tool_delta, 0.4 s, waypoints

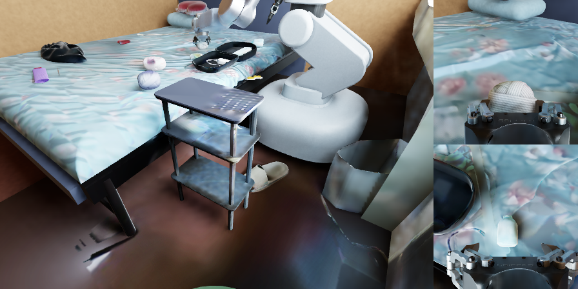R 324 258 1630, -40 91 8, 20 0 98, 103. L -102 357 1523, -7 51 85, 100 0 8, 67. Camera 407, -1 61 79, 100 2 0

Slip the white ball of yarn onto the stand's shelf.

R500500500500500500501 L613498434500502501491
